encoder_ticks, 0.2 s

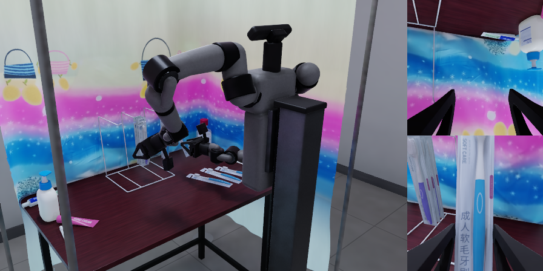R joints 32 13 -31 -119 -16 -3 12, 430 19 191, 97 25 1, 25 -97 1, 39. L joints -67 82 -112 -127 -97 33 -53, 353 298 242, 75 35 -57, -42 91 0, 55. Camera -844 991 811, 72 -61 -34, -65 -76 0
2418,2194,1692,689,1870,2016,2187,39,1291,2980,770,606,940,2423,1442,55

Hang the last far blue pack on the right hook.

2416,2191,1693,698,1871,2010,2186,35,1291,2980,770,606,940,2423,1442,56
